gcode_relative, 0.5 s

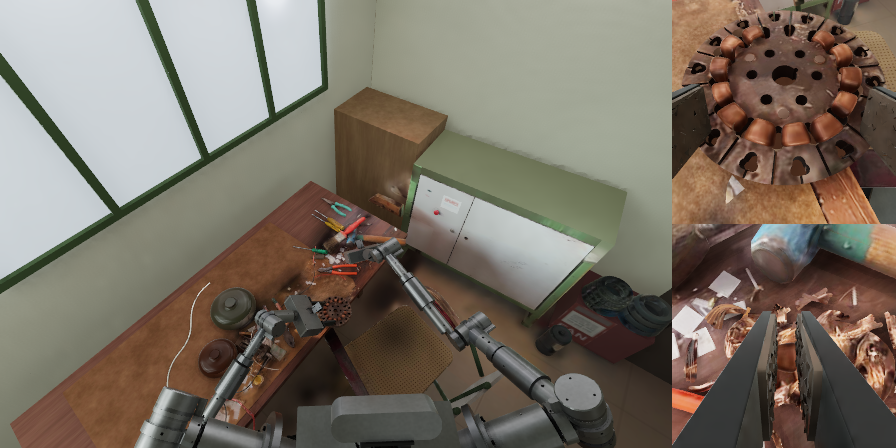R 732 -33 49, 62 16 -77, 26 -97 0, 8. L 455 106 39, 34 -67 -66, -89 -45 0, 78. Camera -97 64 1222, 65 -1 -76, -3 -100 -2

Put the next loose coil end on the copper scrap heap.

T1 G91 G1 X1.3 Y-0.8 Z-5.3 A0.0 B0.0 C0.0 S0.0
